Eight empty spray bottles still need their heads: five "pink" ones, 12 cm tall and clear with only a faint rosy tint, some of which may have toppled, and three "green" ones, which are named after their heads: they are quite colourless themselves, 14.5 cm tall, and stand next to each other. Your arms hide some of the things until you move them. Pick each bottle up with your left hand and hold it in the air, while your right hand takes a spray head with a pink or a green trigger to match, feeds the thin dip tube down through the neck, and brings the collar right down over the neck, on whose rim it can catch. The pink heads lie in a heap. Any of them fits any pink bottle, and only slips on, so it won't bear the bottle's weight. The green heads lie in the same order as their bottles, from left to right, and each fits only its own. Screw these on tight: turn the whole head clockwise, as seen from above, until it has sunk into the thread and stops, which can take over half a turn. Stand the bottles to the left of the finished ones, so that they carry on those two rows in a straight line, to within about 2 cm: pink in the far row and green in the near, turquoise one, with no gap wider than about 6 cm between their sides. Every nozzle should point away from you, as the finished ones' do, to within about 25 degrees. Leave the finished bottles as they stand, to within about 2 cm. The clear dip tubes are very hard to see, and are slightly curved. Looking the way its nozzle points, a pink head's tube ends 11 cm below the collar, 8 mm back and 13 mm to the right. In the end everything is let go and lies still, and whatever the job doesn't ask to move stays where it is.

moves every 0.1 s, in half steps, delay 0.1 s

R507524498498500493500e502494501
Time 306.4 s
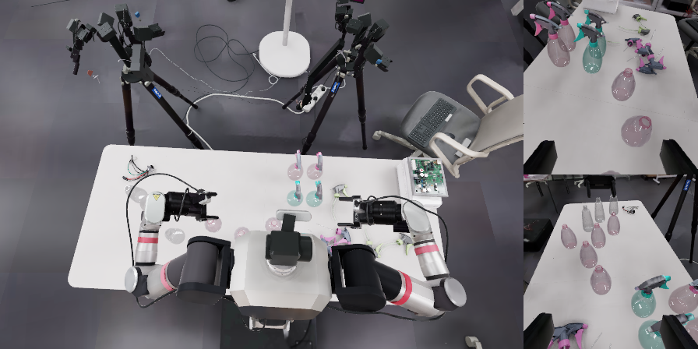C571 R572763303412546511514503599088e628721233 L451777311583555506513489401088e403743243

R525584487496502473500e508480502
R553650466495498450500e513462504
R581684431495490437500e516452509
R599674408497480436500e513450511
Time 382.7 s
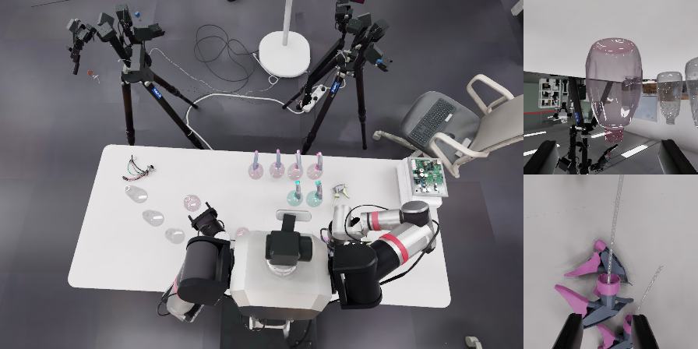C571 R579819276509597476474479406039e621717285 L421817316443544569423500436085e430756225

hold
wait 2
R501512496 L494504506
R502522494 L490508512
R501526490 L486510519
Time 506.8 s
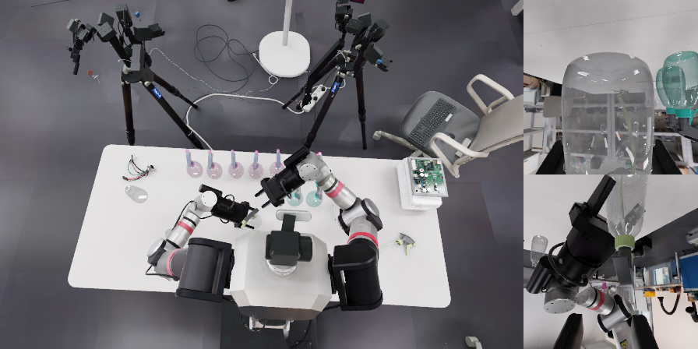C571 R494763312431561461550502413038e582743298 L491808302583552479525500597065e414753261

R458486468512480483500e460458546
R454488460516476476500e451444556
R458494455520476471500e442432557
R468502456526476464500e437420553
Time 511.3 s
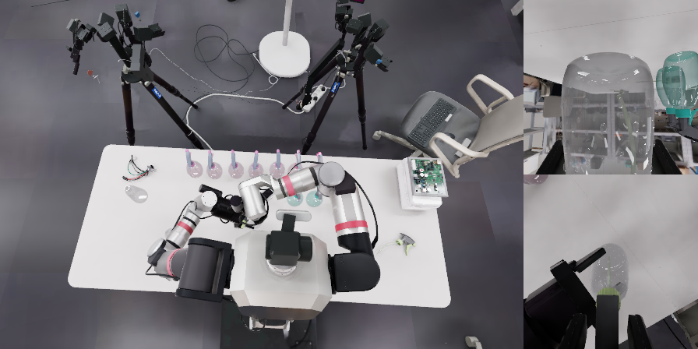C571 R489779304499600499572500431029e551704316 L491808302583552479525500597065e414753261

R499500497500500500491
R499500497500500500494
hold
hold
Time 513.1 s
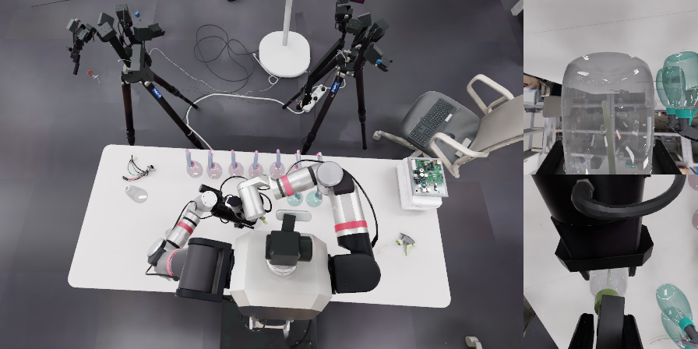C571 R489779304501600500516500599020e549702316 L491808302583552479525500597065e414753261

R500500500500396500500
R502500501500394500500
R503500499500394500500
R502500501500396500500
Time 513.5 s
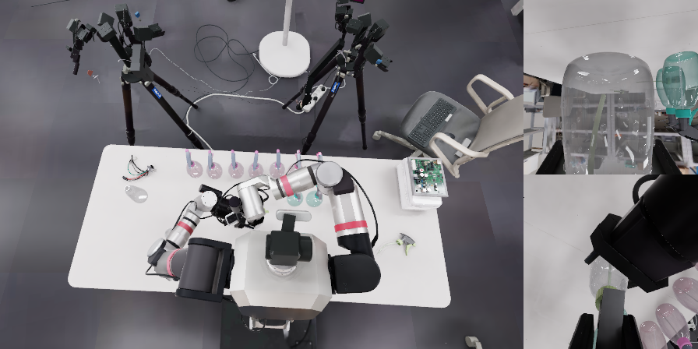C571 R488779304500600501440500580020e549701316 L491808302583552479525500597065e414753261

R502500501500394500500
R502500501500394500500
R500500500500488500500
R500500500500582500500
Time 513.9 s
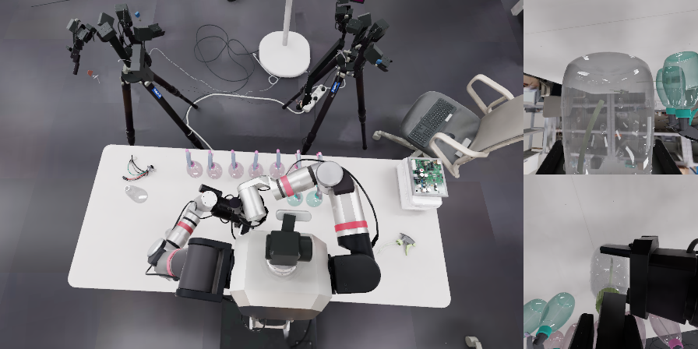C571 R488779304500600501408500540020e549700316 L491808302583552479525500597065e414753261

R499500502500608500500
R499500502500606500500
R500498500500606500500
R500498500500606500500
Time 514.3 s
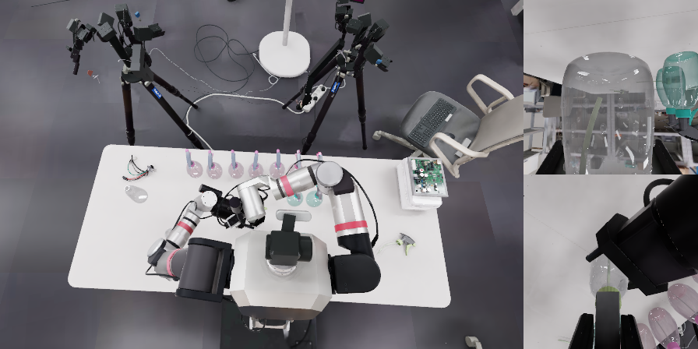C571 R489779304501600500467500594020e549701316 L491808302583552479525500597065e414753261

R500500500500558500500
R500500500500512500500
hold
hold
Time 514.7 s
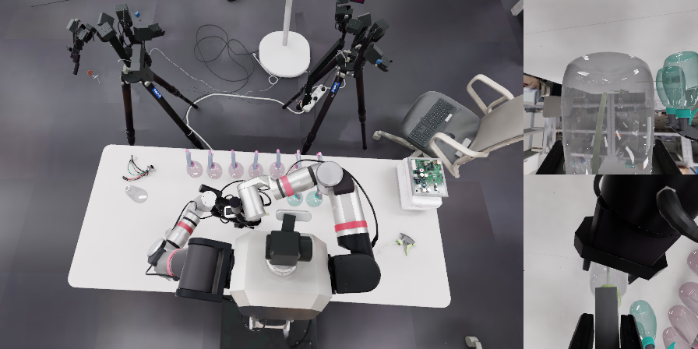C571 R489779304501600500492500600020e549701316 L491808302583552479525500597065e414753261

R499500502500548500500
R499500502500594500500
R500500500500560500500
R500500500500514500500
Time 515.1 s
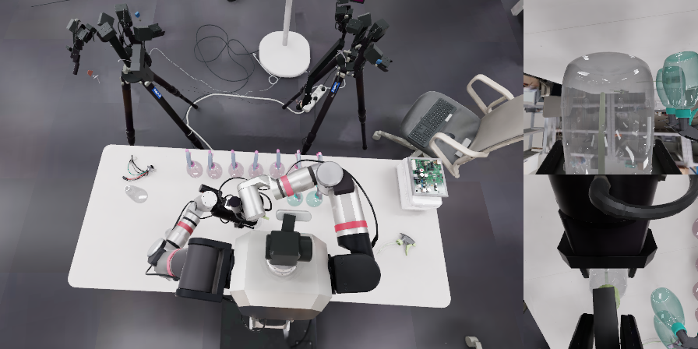C571 R489779304501600500532500595020e549702316 L491808302583552479525500597065e414753261

hold
hold
R500500500500546500500
R500500500500594500500
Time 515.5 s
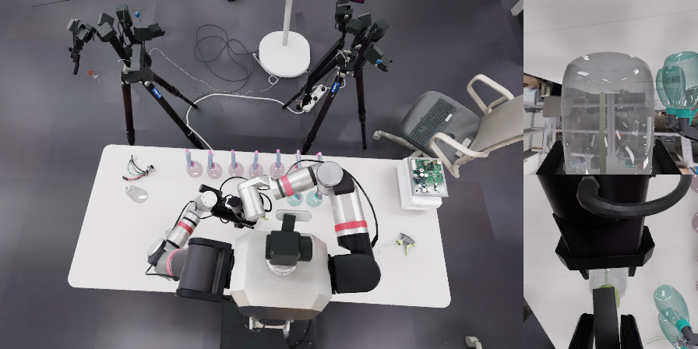C571 R489779304501600500546500589020e549702316 L491808302583552479525500597065e414753261

R500500500500560500500
R501500503500512500500
hold
hold
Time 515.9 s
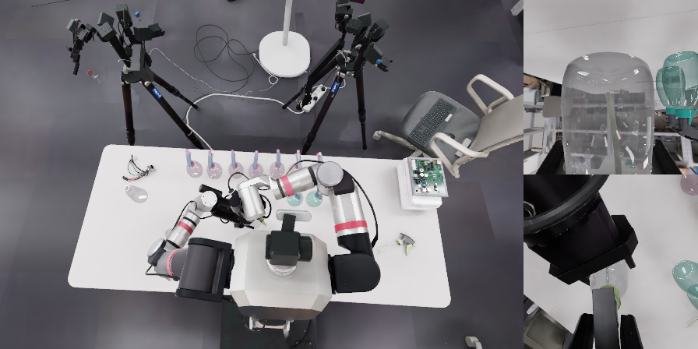C571 R489779304501600499567500574020e550702316 L491808302583552479525500597065e414753261

R501500503500548500500
R501500503500594500500
R501500503500560500500
R501500503500514500500
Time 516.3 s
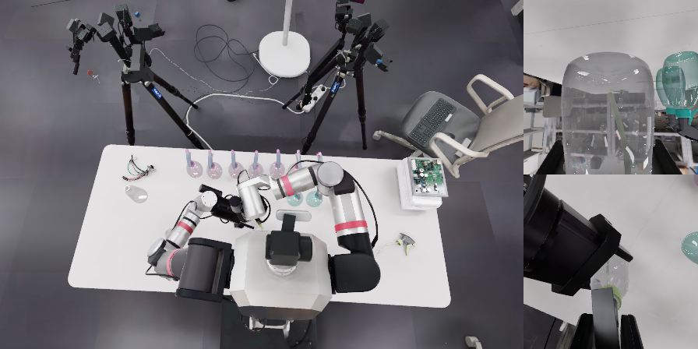C571 R489779303500600499591500541020e550703316 L491808302583552479525500597065e414753261

hold
hold
R501500503501548498500
R501500503501594498500
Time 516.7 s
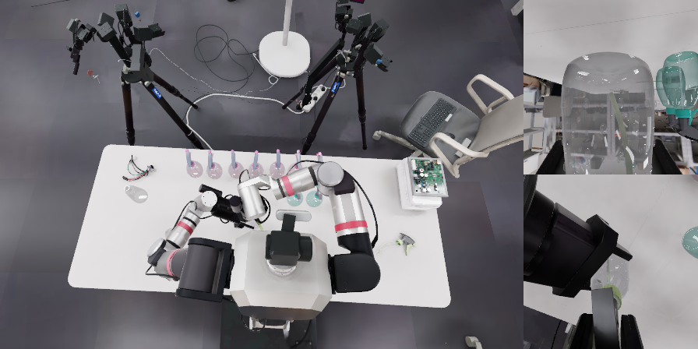C571 R489779303500600498596500527023e550703316 L491808302583552479525500597065e414753261

R501500503500560500500
R503500503500514500493 L499500502500500500460
R503500503500502500493 L499502502500500500460
R501500503503502499493 L500502500500500500460
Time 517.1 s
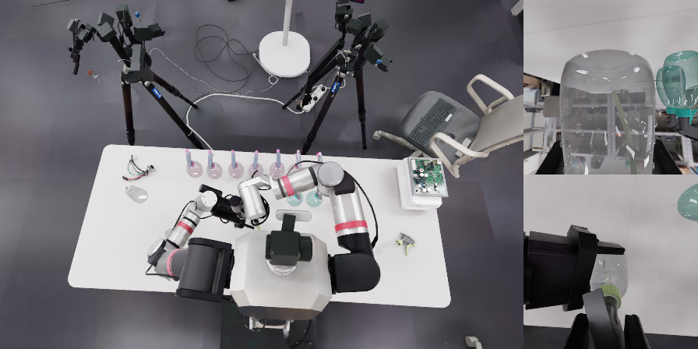C571 R489779303500600498600500502027e550704316 L491808302583551479525500597065e414753261

hold
R501500503500500500504
hold
R501500503500458500490
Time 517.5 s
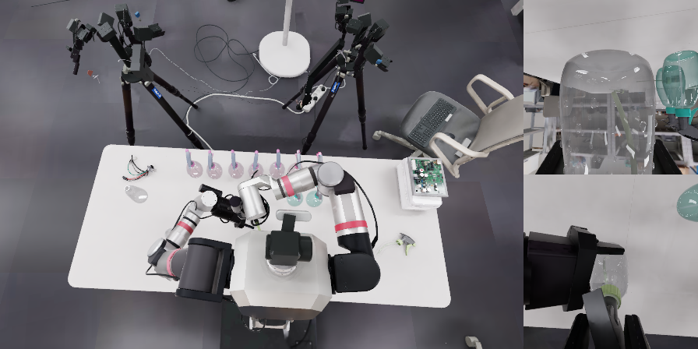C571 R489779303500600499600500501027e550703316 L491808302583551479525500597065e414753261

R501500503500414500490
R500500500500444500486
R499500497500488500488
R499500497500500500489
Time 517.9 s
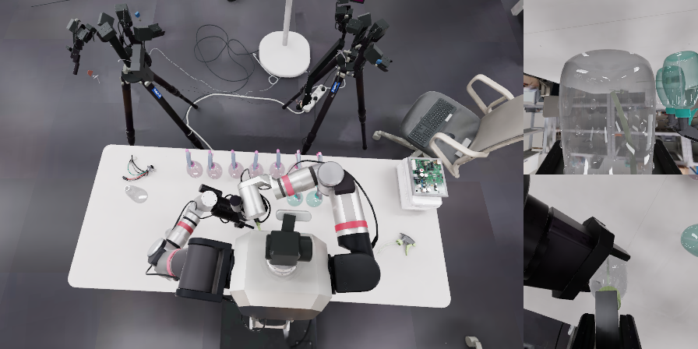C571 R489779304500600499593500537017e550703316 L491808302583551479525500597065e414754261

R499500497500500500493
R499500497500500500493
R499500497500498500493 L500500500500500500524
L500500500500500500524
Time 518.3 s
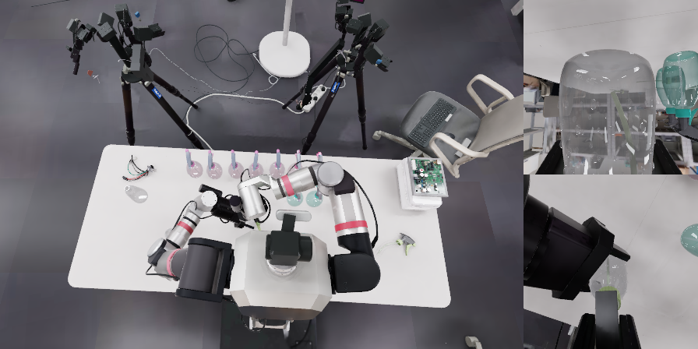C571 R489779304500600499593500537017e550703316 L491808302583551479525500597067e414754261

L500500500500500500520
hold
hold
hold
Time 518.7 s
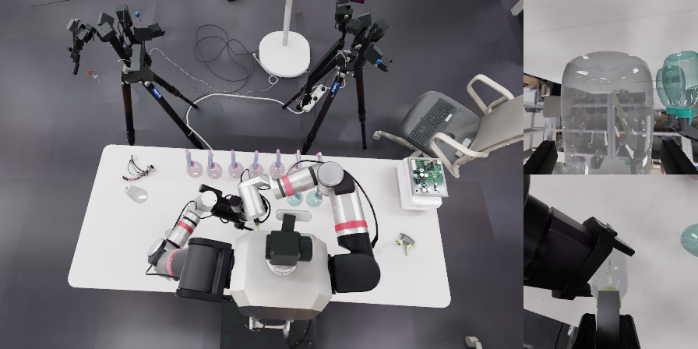C571 R489779304501600499593500538017e550703316 L491808302583551479525500597087e414754261

hold
R501500498500456500490
R501500498500410500490
R500500500500396500490
R500500500500396500490
R500500500500398500490
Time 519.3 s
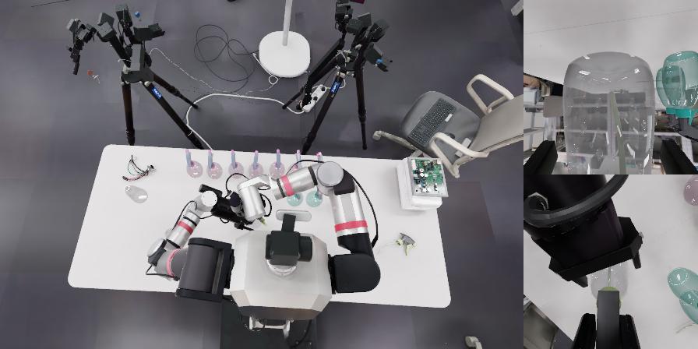C571 R489779304501600500543499590017e550702316 L491808302583551479525500597087e414754261

R501500498498398499490
R501500498498398499490
R500500500500398500490
R500500500500442500490 L500500500500500500460
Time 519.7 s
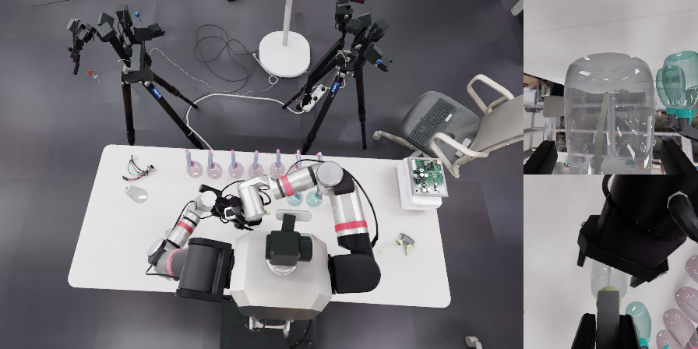C571 R489779304501600500466500594017e549701316 L491808302583551479525500597087e414754261

R500500500500488500490 L500500500500500500460
L500500500500500500460
L500498500500500500460
L500498500500500500460
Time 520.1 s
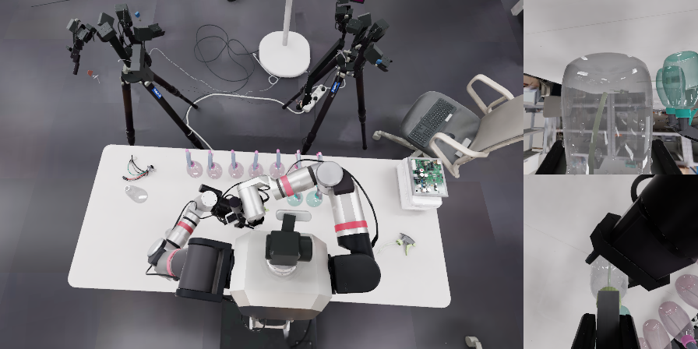C571 R489779304501600500461500592017e549701316 L491808302583552479525500597065e414754261

L500500500500500500460
R499500502500500500527
R499500502500500500527
R500500500500500500520
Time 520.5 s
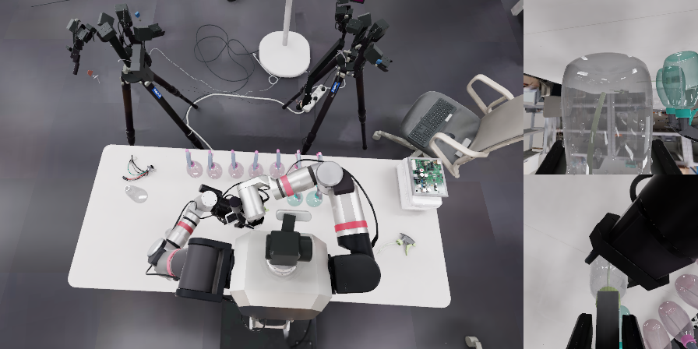C571 R489779304501600500461500592039e549701316 L491808302583552479525500597065e414754261

hold
hold
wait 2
R500492500
R500484500
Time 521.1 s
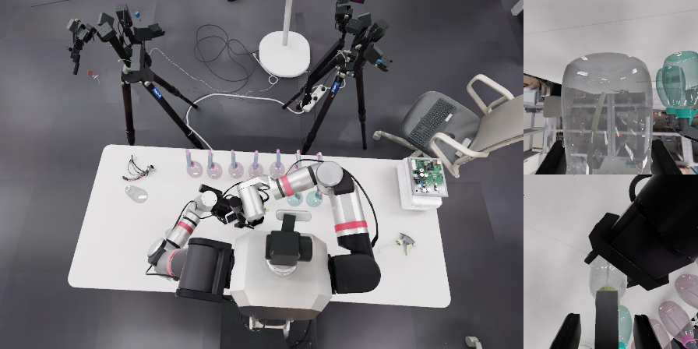C571 R489779304501600500461500592042e549700316 L491808302583552479525500597065e414754261

R500482500
R500484500
R500486500
R500486500
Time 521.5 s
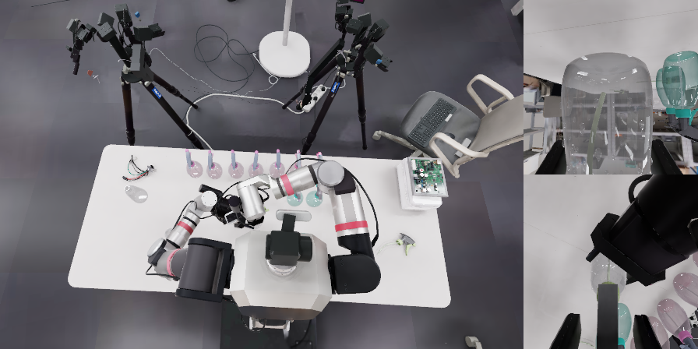C571 R489776304501600500461500592042e549699316 L491808302583552479525500597065e414754261

R500488500
R500488500
R500488500
R500490500
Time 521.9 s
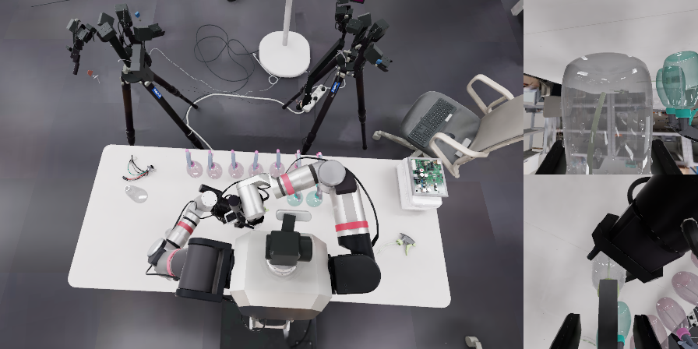C571 R489773304501600500461500592042e549698316 L491808302583552479525500597065e414754261

R500490500
R500490500
R500492500
R502494501e504510501
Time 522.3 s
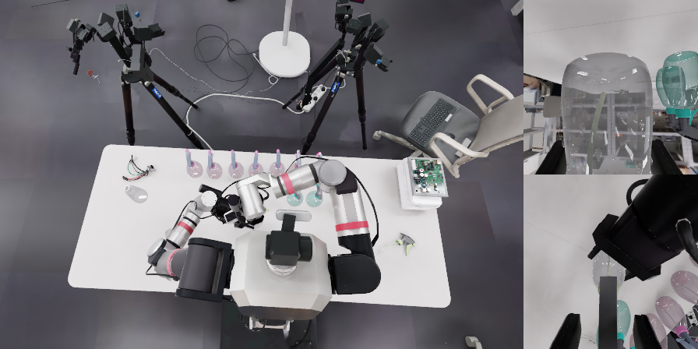C571 R488772304501600500461500592042e550697316 L491808302583552479525500597065e414754261

R502494501e504510501
R500496500
R500494500
R500494500
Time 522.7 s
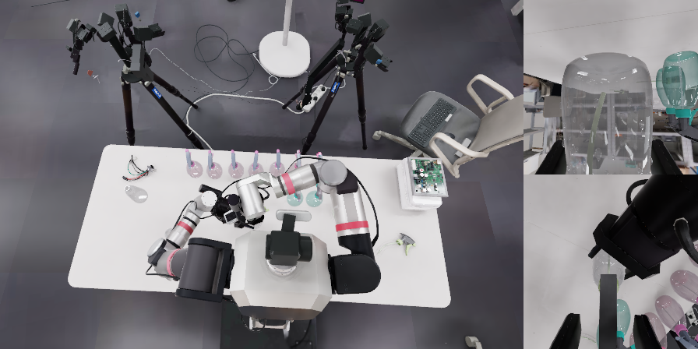C571 R489771304501600500461500592042e550698316 L491808302583552479525500597065e414754261

R500494500
R500494500
R500492500
R500492500
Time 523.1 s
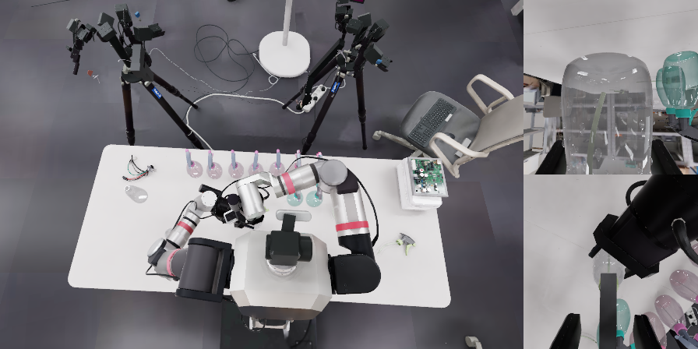C571 R489770304501600500461500592042e550697316 L491808302583552479525500597065e414754261

R500494500
R502494501
R502496501
hold
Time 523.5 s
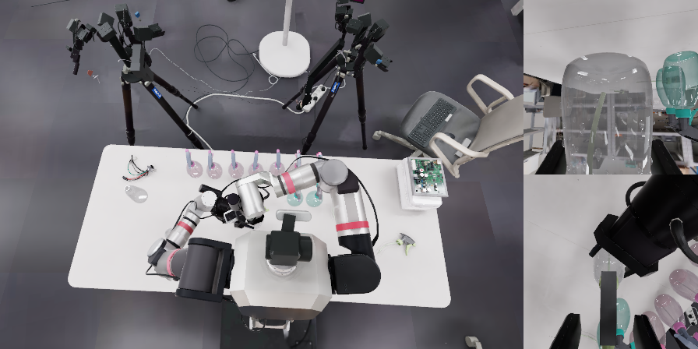C571 R489769304501600501461500592042e550697316 L491808302583552479525500597065e414754261

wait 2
R497498501499502502500e502500501
R493496502499508504500e504504501
R486494504498514508500e506510502
R479490508496522511500e510516503
R475486513495530515500e512522502
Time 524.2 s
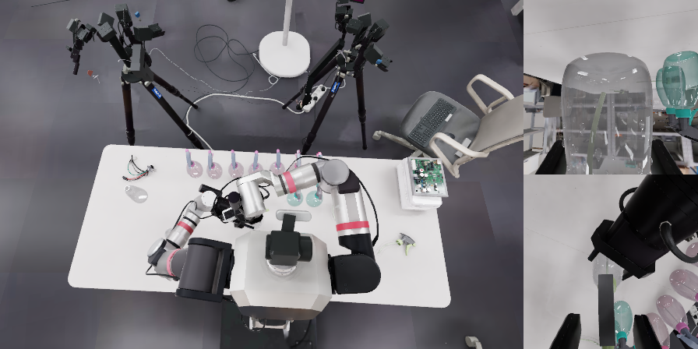C571 R486767304496600499470500595042e552699317 L491808302583552479525500597065e414754261

R471484518493536517500e516526503
R469482524490544518500e516530501
R468478528489550522500e521534500
R472476535486556523500e525538500
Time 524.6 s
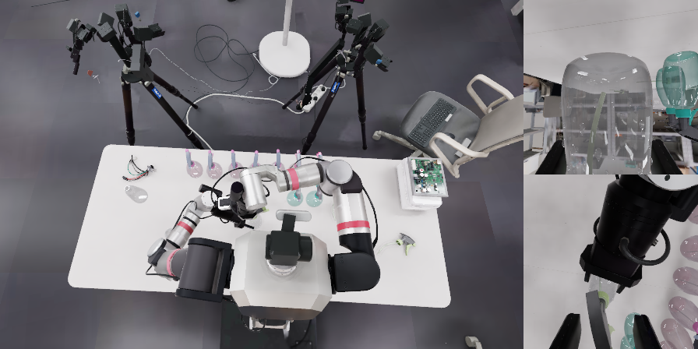C571 R480763309482598496500504600042e555705317 L491808302583552479525500597065e414754261

R473474544483560522500e526540498
R479474554480566523500e527542496
R488474563476572524500e531544495
R498476571474574523500e534546492
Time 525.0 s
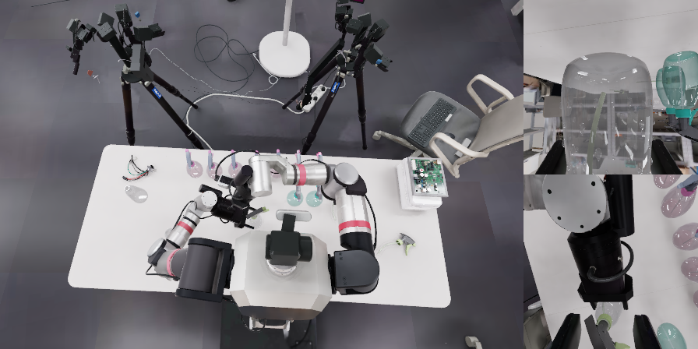C571 R476758319464593495545522587042e561713316 L491808302583552479525500597065e414754261

R509480578472578522500e533548489
R519486584468580521500e534550486
R534494591466582521500e535550482
R549502591464582520500e538548479
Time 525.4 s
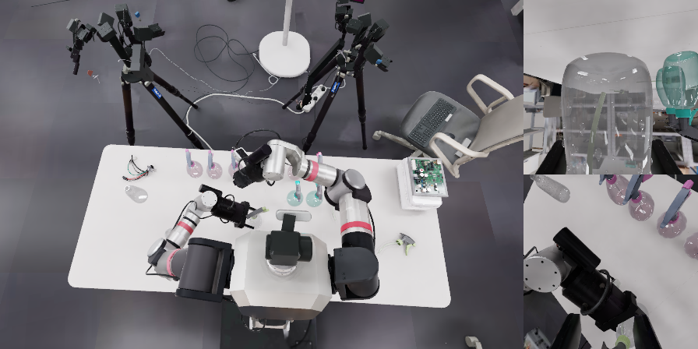C571 R479754336448585502578547541042e568723313 L491808302583552479525500597065e414754261

R563510592462584519500e539548477
R574518591460584519500e538546474
R586526586460582519500e536544472
R596534581461582517500e535542469
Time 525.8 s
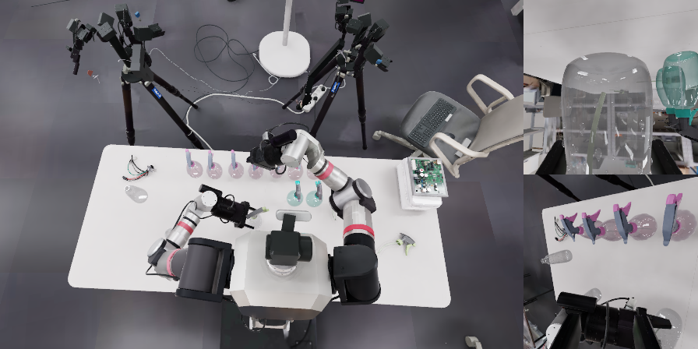C571 R494757355441579512576561476042e575732308 L491808302583552479525500597065e414754261

R603540571461580517500e534540467
R608546562462576515500e534536467
R613550553462572513500e532532466
R612552542464570514500e530530465
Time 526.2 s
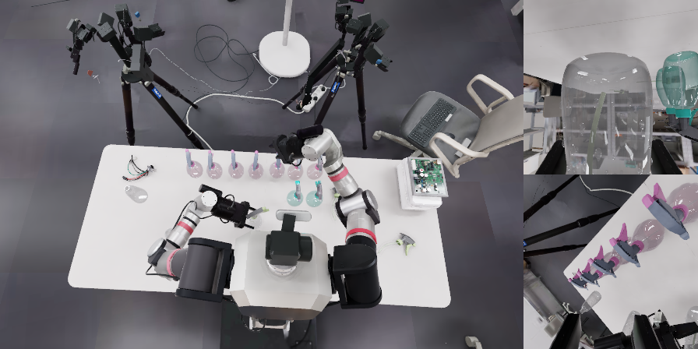C571 R515766368442578524541553425042e582740302 L491808302583552479525500597065e414754261

R612552532469566513500e528530465
R607552521472560510500e526526466
R596548514474554509500e522520469
R585544508479546508500e519516474
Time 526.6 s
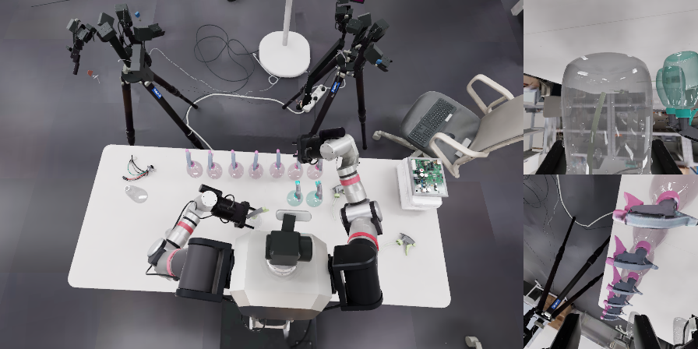C571 R537775373448579532498536407042e587745295 L491808302583552479525500597065e414754261

R575538503481538507500e516514478
R563530501486532506500e512510481
R544522499491522503500e509508486
R525514500494512500500e504504493
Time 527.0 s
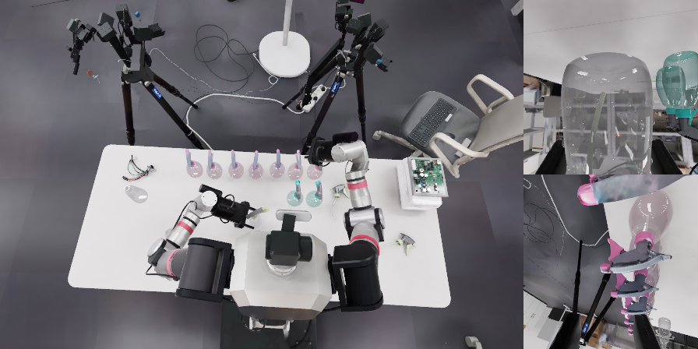C571 R549781374452581535476526406042e590747292 L491808302583552479525500597065e414754261

R511506499497506501500e503502499
R504502499
hold
hold
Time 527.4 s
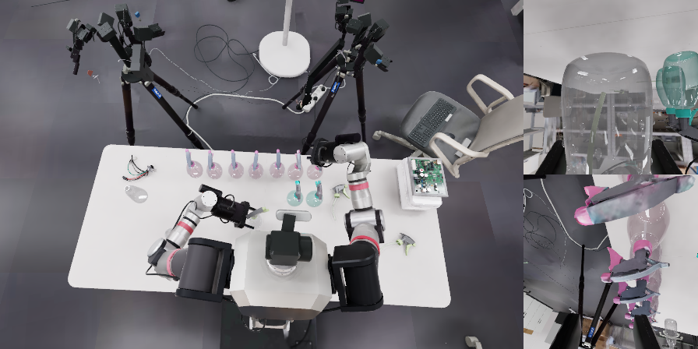C571 R550782374453581535474525407042e591748291 L491808302583552479525500597065e414754261

hold
R510506501498506499500e501500498
R534516498493518502500e505506491
R567534494486534506500e511512478
R601552486478550510500e515518467
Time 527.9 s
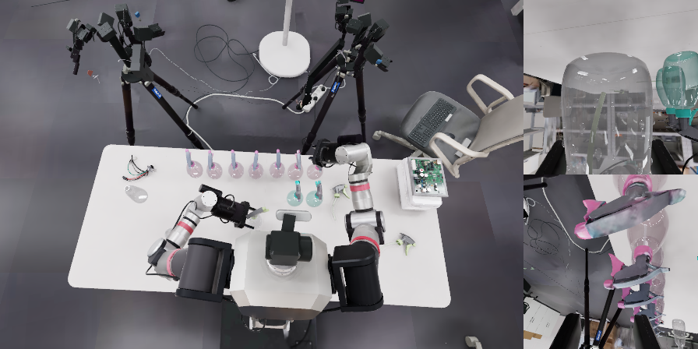C571 R557785373456582537461519410042e592749288 L491808302583552479525500597065e414754261

R632566475474566510500e518522456
R655578455469578511500e522524444
R674590430467586512500e523524434
R690594403467594512500e525524428
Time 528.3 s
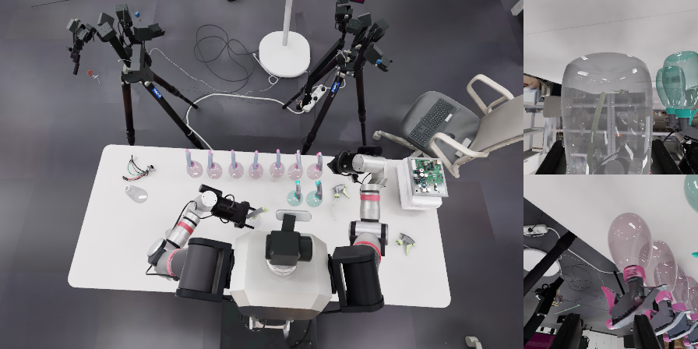C571 R588801365469587539418497443042e596753277 L491808302583552479525500597065e414754261

R697594376465600510500e525520422
R697590349466602508500e523514421
R690580328467600504500e519510420
R674566310470598503500e517506419
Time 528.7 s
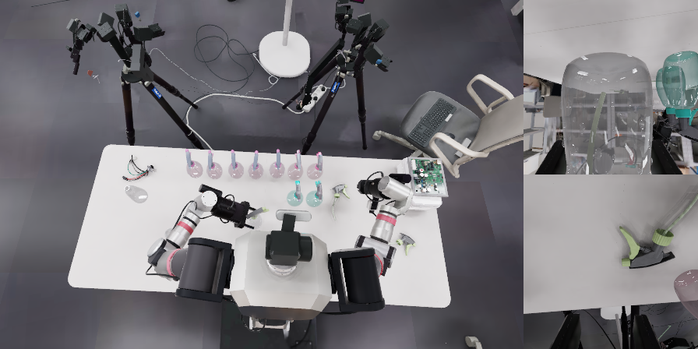C571 R629819335491595531402486516042e600756262 L491808302583552479525500597065e414754261

R653550303473592500500e514502423
R632534305476584496500e512498428
R607520322481574494500e510494436
R582510350483560495500e506494447
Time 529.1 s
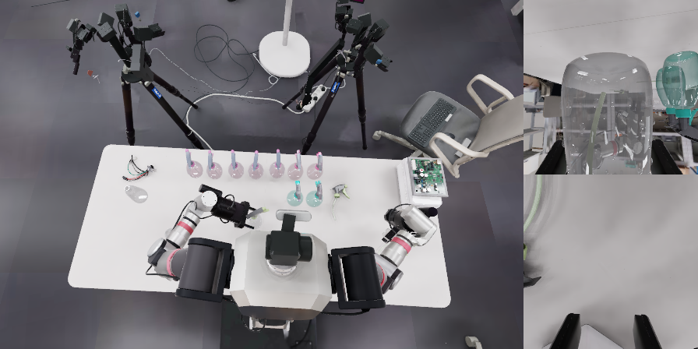C571 R657826297508599515431494572042e603756248 L491808302583552479525500597065e414754261

R556504385487544496500e505494464
R530500432493524496500e501498477
R509502471498508499500e499500489
R500502494
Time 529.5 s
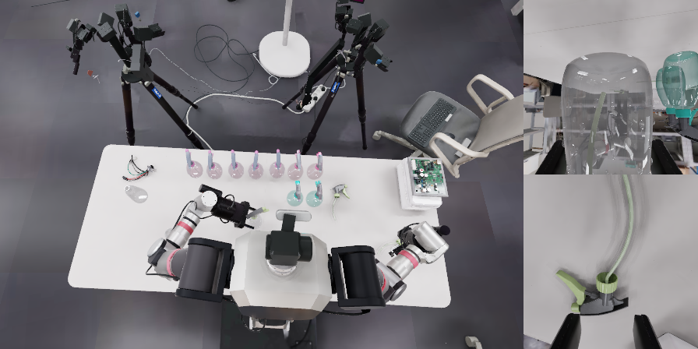C571 R665826281513599507447501585042e604755242 L491808302583552479525500597065e414754261

hold
hold
hold
L503498503e500500500
L514494509504496495490e502502501
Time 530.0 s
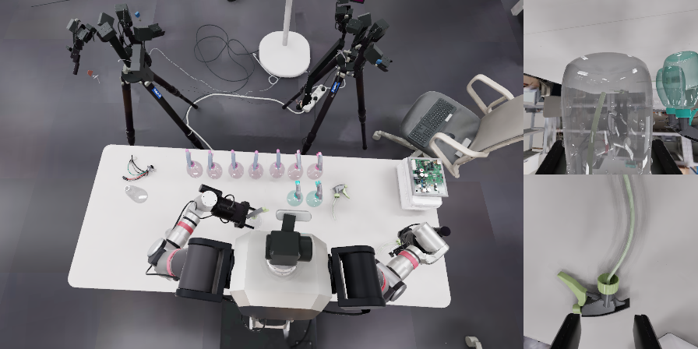C571 R665827281512599507447500585042e604755242 L491808302583552479525500597065e414754261

L530488518506492487490e506504500
L545482525507486483490e511508497
L552480534509482480490e513510498
L559474540510478476490e516512497
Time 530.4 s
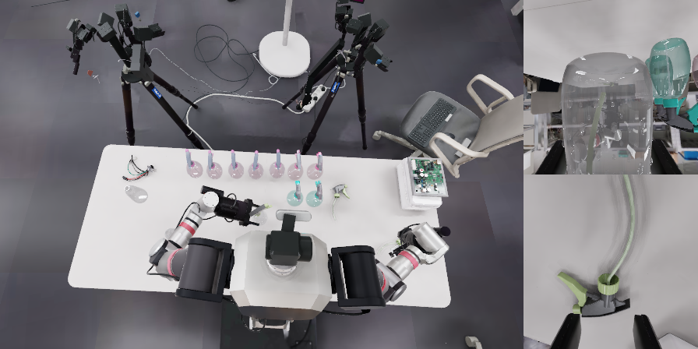C571 R665827281512599507447500585042e604755242 L499805308590543490515492599065e416755260

L560474549510472476490e518512497
L558472554509468478490e520514496
L553476559507464479490e522514497
L548480561506462481490e525514495
